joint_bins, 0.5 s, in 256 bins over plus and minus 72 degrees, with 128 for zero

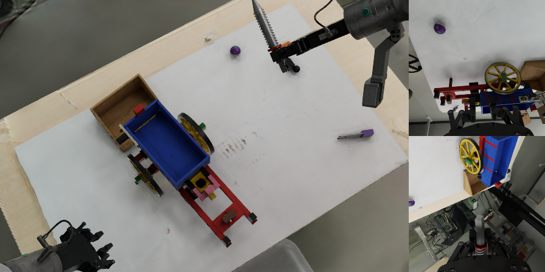R joints 111 78 -119 -94 -56 -53 -9, 461 -261 296, 35 64 -68, -22 77 60, 16. L joints -110 69 129 -114 129 -26 42, 349 187 194, 9 -50 -86, 99 17 0, 21. Camera 189 64 1038, 27 -16 -95, -51 -86 0

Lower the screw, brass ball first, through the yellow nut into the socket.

136 128 116 128 243 159 209 0 128 128 128 128 128 128 128 72
